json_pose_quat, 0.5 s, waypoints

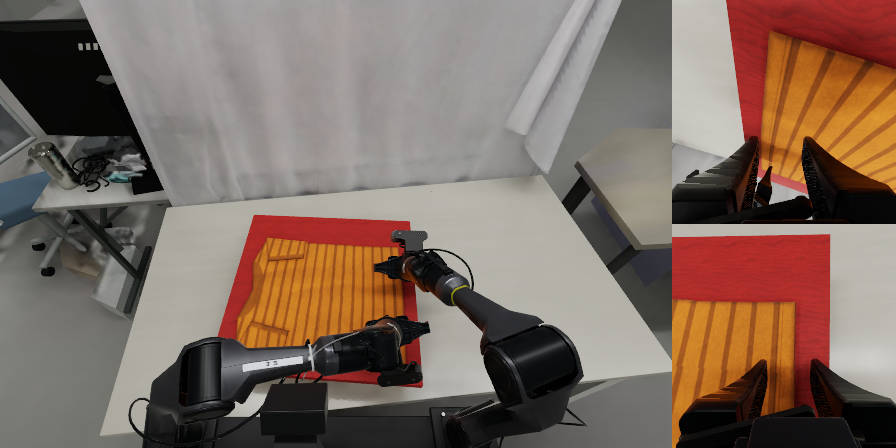R 362 -204 131, 55 6 -83, 0 -100 -7, 38. L 184 -156 163, 48 -23 -85, -2 96 -28, 37. Camera -100 -50 889, 63 1 -78, -1 -100 -3
{"right": {"position": [0.362, -0.204, 0.131], "rotation": [0.035, -0.957, 0.010, -0.288], "gripper": 0.038}, "left": {"position": [0.184, -0.156, 0.163], "rotation": [0.241, -0.045, 0.960, -0.132], "gripper": 0.037}}

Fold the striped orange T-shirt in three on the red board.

{"right": {"position": [0.377, -0.207, 0.142], "rotation": [0.052, -0.944, 0.049, -0.321], "gripper": 0.041}, "left": {"position": [0.167, -0.171, 0.151], "rotation": [0.234, 0.007, 0.967, -0.103], "gripper": 0.040}}
